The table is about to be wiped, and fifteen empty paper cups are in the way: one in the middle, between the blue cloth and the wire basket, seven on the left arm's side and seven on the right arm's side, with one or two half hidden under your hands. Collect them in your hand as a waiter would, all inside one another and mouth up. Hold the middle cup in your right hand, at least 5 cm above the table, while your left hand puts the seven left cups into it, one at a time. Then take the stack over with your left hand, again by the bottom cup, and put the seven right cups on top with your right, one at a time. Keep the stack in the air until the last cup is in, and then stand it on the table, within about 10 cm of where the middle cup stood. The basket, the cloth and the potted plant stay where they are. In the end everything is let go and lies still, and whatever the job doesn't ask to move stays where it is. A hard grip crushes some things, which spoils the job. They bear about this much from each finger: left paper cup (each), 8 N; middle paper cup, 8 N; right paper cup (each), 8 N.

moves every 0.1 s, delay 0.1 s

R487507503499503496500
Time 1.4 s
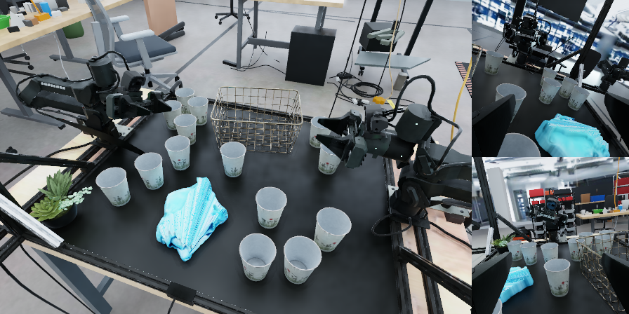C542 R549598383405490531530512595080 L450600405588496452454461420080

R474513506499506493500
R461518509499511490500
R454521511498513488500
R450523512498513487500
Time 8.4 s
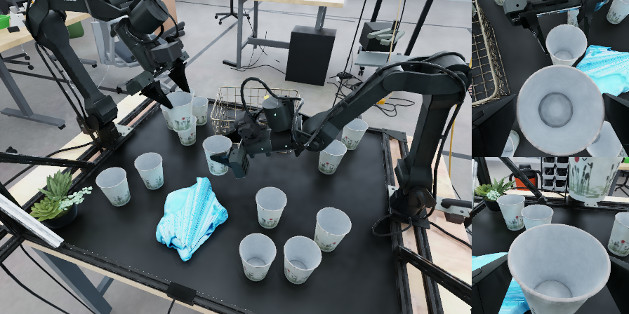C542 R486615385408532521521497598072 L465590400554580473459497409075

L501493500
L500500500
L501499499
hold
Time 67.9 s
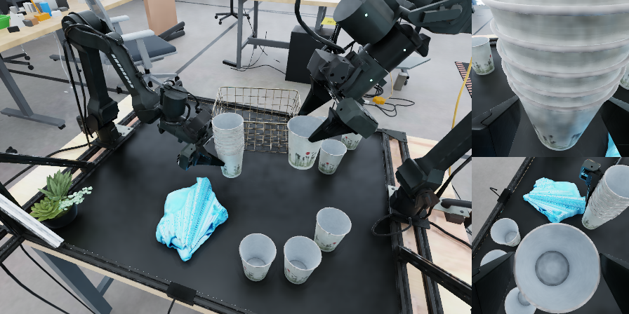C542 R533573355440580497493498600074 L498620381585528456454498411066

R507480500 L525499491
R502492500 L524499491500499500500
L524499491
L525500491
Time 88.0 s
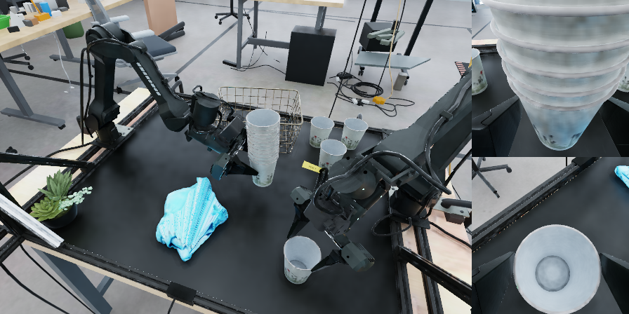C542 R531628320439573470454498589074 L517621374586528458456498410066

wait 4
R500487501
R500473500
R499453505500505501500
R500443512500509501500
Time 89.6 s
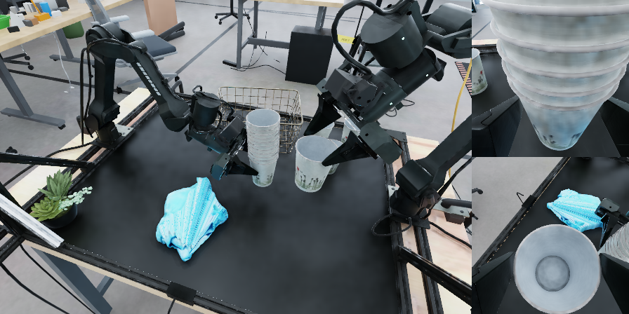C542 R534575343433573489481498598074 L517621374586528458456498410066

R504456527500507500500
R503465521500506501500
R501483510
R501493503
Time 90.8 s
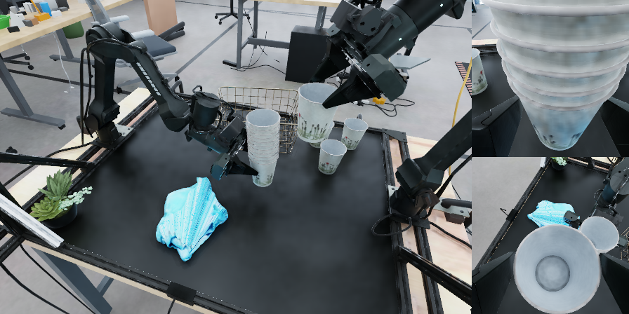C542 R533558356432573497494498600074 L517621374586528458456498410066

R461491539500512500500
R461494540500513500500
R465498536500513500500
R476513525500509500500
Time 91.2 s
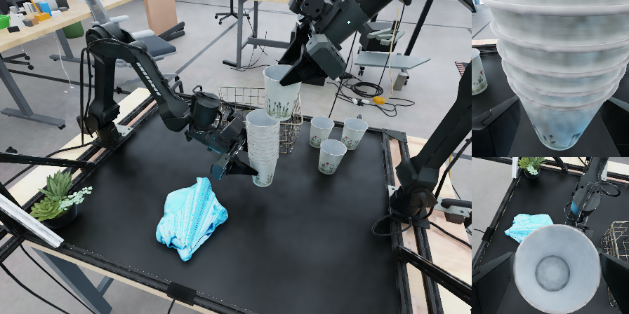C542 R518556370432573508510498600074 L517621374586528458456498410066

R484526516500504500500
R493540506
R498548502
R500543500
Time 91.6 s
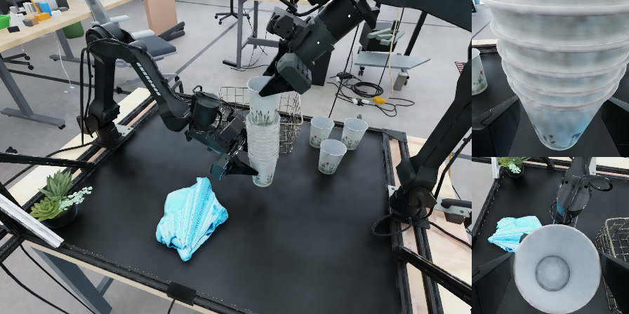C542 R513568376433574513516498599074 L517621374586528458456498410066

R500533500
R500517499500500501506
R500508499500500500506
hold
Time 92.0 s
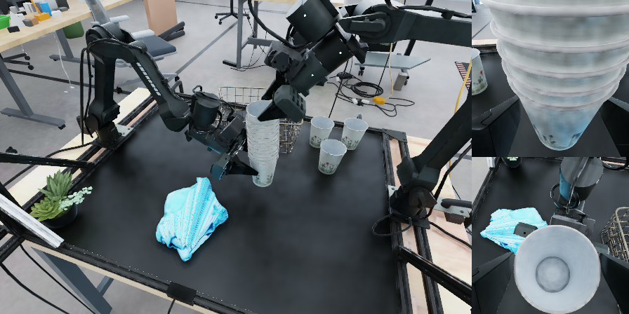C542 R513580376433573513516498599077 L517621374586528458456498410066

hold
hold
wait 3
R508491500
R516482499
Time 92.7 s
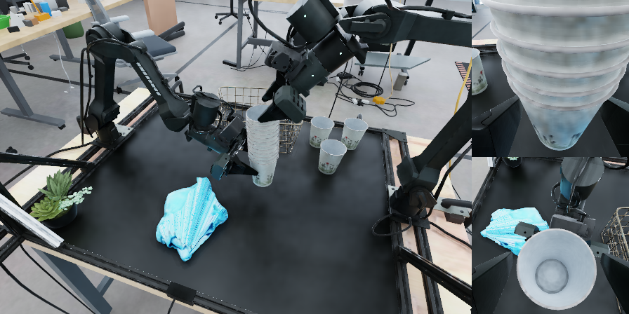C542 R514579376433574512516498599079 L517621374586528458456498410066

R527485507500504501500
R535494515500509501500
R544510522501514501500
R550518524501516501500
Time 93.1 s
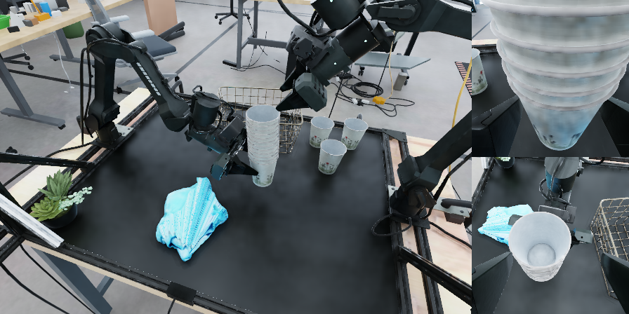C542 R525575380434573518524498597079 L517621374586528458456498410066

R549533523501516501500
R546540520501516501500
R543546518500516501500
R542547517500516501500
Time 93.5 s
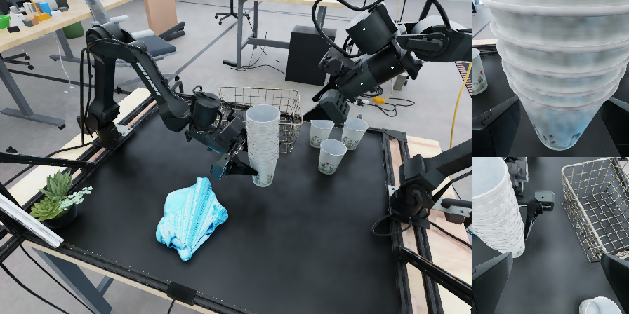C542 R545588388438571533545497589079 L517621374586528458456498410066

R541548516501516501500
R541548516501516501500
R540547516500515501500
R540546516500515501500
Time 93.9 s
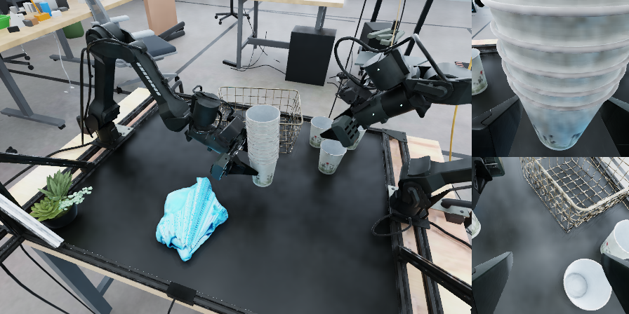C542 R562607395447570547564497577079 L517621374586528458456498410066

R531536513501512501500
R524528510501509500500
R512514505500504500500
R504505501
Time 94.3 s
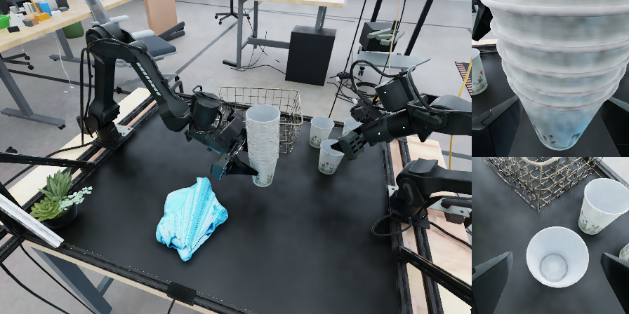C542 R573620399454569555575497566079 L517621374586528458456498410066

hold
hold
hold
hold
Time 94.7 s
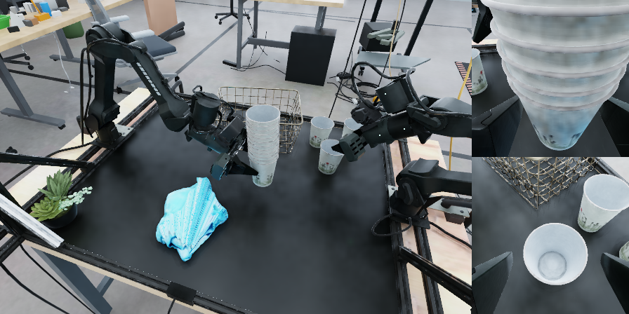C542 R574621399453569555575497567079 L517621374586528458456498410066

R499508503
R497515505
R493520510
R488519513
R492512510500500500493
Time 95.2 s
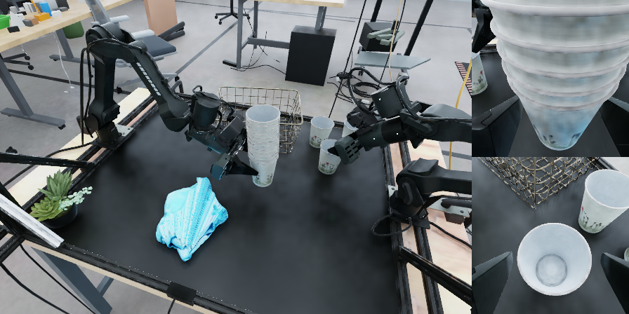C542 R572626402453569556575498566079 L517621374586528458456498410066

R496505504500500500493
R500502500500500500495
hold
hold
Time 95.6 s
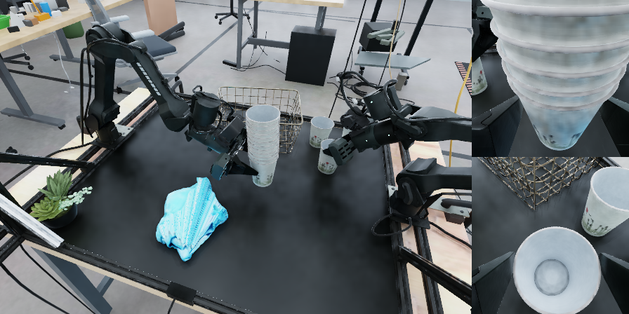C542 R570628404453569555575498566074 L517621374586528458456498410066

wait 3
R500487500
R500473500500499500500
R495453498500495500500
R490441496500491500500
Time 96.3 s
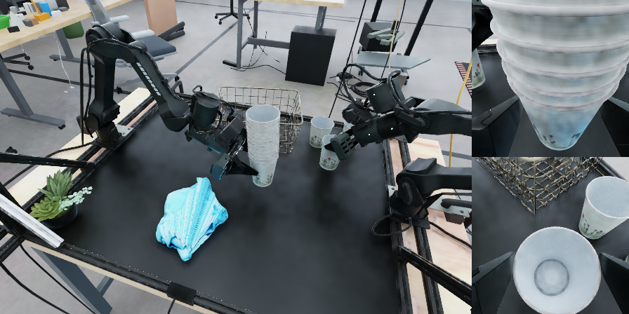C542 R570622403453570554574498567074 L517621374586528458456498410066

R482437491501489500500
R476438488501489501500
R473439486500489500500
R473439486500490500500
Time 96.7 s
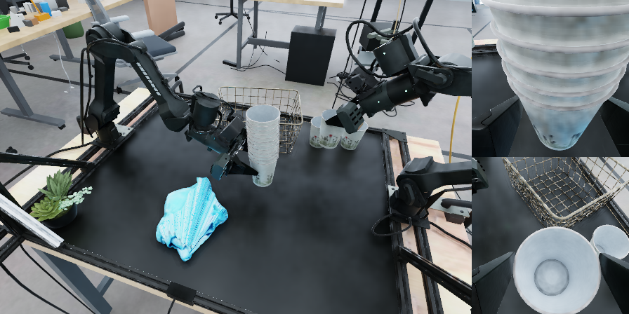C542 R562597400445569547563498577074 L517621374586528458456498410066

R472439485500489501500
R472439486500489501500
R473441486500490500500
R474442486501490500500
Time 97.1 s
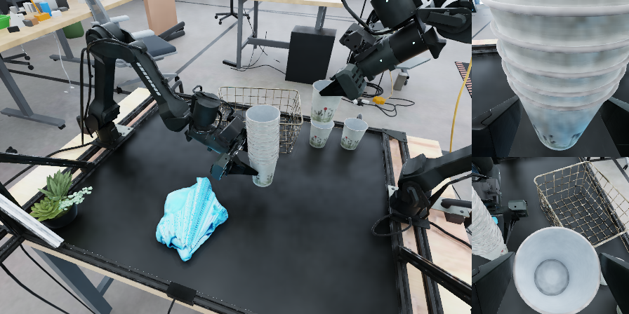C542 R551573394439570538551498586074 L517621374586528458456498410066

R479453489501492500500
R483464491500494501500
R491482496500497500500
R498493499
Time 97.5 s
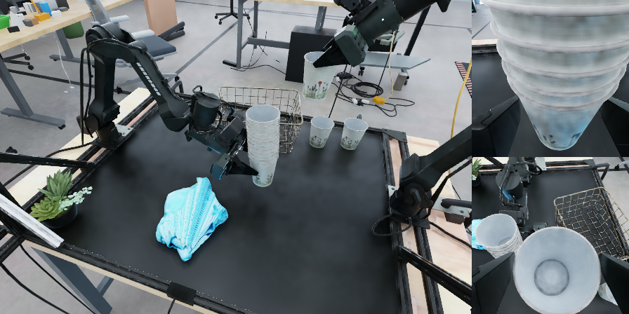C542 R543557390436569532542498591074 L517621374586528458456498410066

hold
hold
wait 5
R487497494500497500500
R474495488500493500500
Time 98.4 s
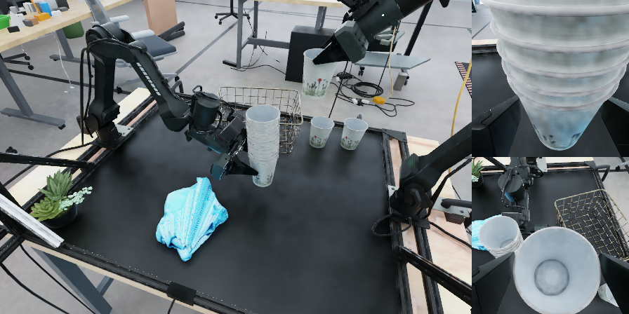C542 R542556390435569531541497591074 L517621374586528458456498410066

R458492481500489500500
R448490478500488500500
R447492477500487500500
R452495479500487500500
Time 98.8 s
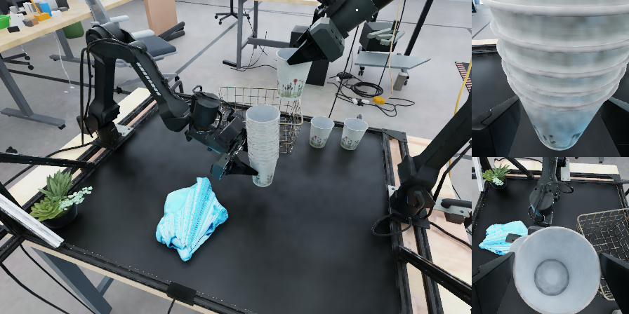C542 R524553382431569521527497596074 L517621374586528458456498410066

R467511485500492500500
R479525490500496500500
R490542496
R497549499
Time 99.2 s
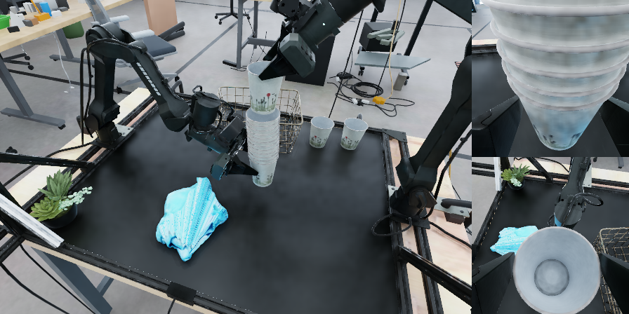C542 R512559377430570514517498599074 L517621374586528458456498410066

R500544500
R501534500
R501518501500500500505
R500508500500500500506
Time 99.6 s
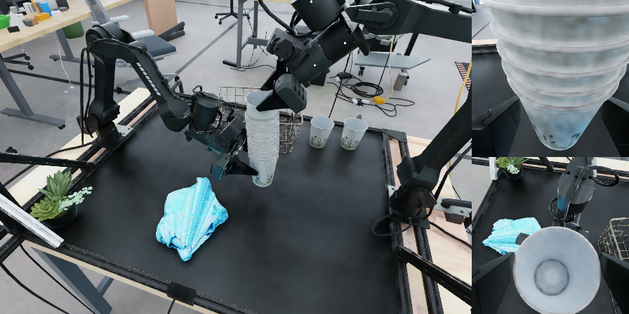C542 R512575377430570514516497599075 L517621374586528458456498410066

R500502500
hold
hold
hold
